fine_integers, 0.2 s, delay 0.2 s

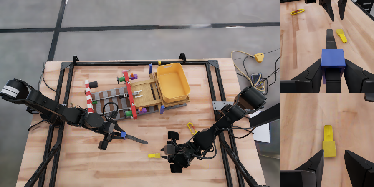R -188 -111 49, -1 67 -74, 100 1 0, 25. L -108 88 109, -22 -84 -50, -97 25 -1, 25. Camera -315 -10 1017, 43 1 -90, -1 -100 -1
-18810,-11121,4889,-17848,-17933,-6874,2520,-10790,8787,10906,13391,-17423,7808,2474

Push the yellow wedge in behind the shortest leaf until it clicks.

-19067,-11887,4387,-17688,-17944,-6902,2569,-10810,8798,10899,13394,-17423,7807,0
